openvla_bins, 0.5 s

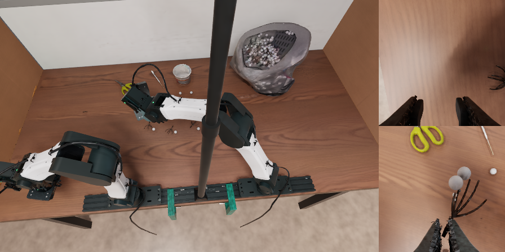R -182 -86 900, -27 -23 94, 92 -36 18, 3. L -512 233 794, -32 47 83, 6 -86 51, 27. Camera 879, -2 -51 -86

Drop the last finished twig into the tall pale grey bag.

163 98 111 126 135 137 1 128 128 128 128 128 128 76
